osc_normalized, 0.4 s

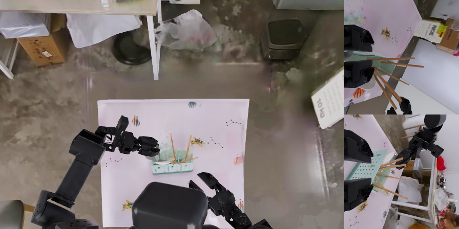R 277 -88 217, 72 60 -34, 64 -77 0, 32. L 428 76 172, -1 -90 -43, -91 -17 38, 18. Camera 0 -6 1359, 44 1 -90, 0 -100 -1

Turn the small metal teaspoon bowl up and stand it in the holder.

[0.000, 0.000, 0.000, 0.000, 0.000, 0.000, 0.25, 0.000, -0.045, -0.024, 0.000, 0.000, 0.000, 1.00]
